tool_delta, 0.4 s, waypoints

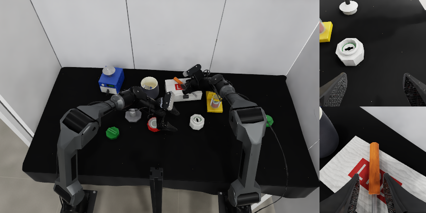R 123 876 756, -52 64 57, 74 1 67, 30. L 65 862 541, 76 64 -11, -16 1 -99, 76. Camera 961, 0 81 58, 100 0 0

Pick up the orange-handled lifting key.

R502501526498501500500 L500500500
